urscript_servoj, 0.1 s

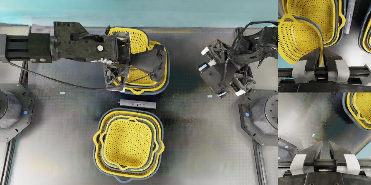R joints -21 -22 37 3 67 -61, 93 -218 177, 1 15 -99, 78 62 10, 14. L joints 8 11 2 15 72 11, 117 54 173, 25 -5 -97, -96 9 -26, 4. Camera -129 12 716, 29 -2 -96, 2 -100 3
servoj([-0.3738, -0.3759, 0.6428, 0.0589, 1.1613, -1.0720]) # right
rq_move(196) # right
servoj([0.1474, 0.1959, 0.0314, 0.2598, 1.2611, 0.1852]) # left
rq_move(238) # left

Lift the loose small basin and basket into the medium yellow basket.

rq_move(195) # right
servoj([0.1263, 0.2567, -0.0534, 0.2520, 1.2896, 0.1725]) # left
rq_move(255) # left
